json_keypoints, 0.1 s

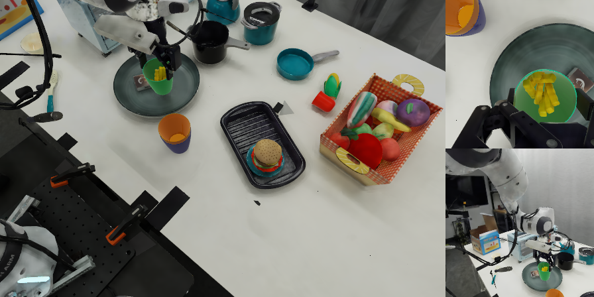R 500 101 110, -13 -3 -99, -20 98 0, 77. Camera 215 -359 684, 35 29 -89, 64 -77 0
{"arm": {"points": [515.7, 104.9, 229.3, 509.6, 53.4, 110.6, 490.1, 148.9, 110.2]}}

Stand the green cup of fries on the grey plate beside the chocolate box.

{"arm": {"points": [513.6, 103.2, 229.3, 502.9, 71.4, 110.6, 491.4, 127.4, 110.4]}}
